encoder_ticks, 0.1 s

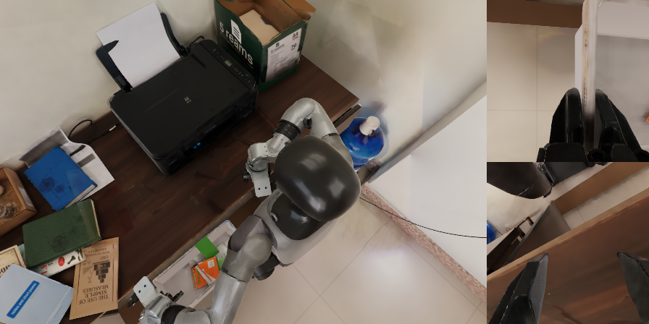R joints -85 -35 87 -37 -6 44 73, 167 -22 64, -2 0 -100, 41 91 -1, 56. L joints 48 67 26 14 -51 37 -38, 36 402 -16, 21 -9 -97, 15 -98 12, 7. Camera -69 200 896, 34 -25 -91, -58 -81 0
1081,1646,3036,1622,1981,2553,2883,56,2591,2805,2340,2202,1471,2472,1612,7

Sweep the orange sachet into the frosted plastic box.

1081,1646,3036,1622,1981,2553,2883,56,2645,2827,2420,2179,1443,2500,1605,0
